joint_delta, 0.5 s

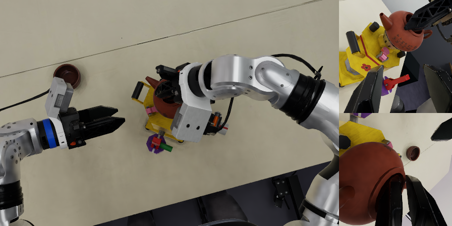R joints -109 -56 85 6 16 -24 54, 308 10 219, 17 57 -80, 23 77 60, 7. L joints -62 69 -31 16 -85 68 -59, 287 99 212, 10 -96 -26, -60 -27 75, 44. Camera 139 34 833, 21 -5 -98, -22 -97 0

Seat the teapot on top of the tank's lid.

R528440487424457519399493 L500500500500500500500499
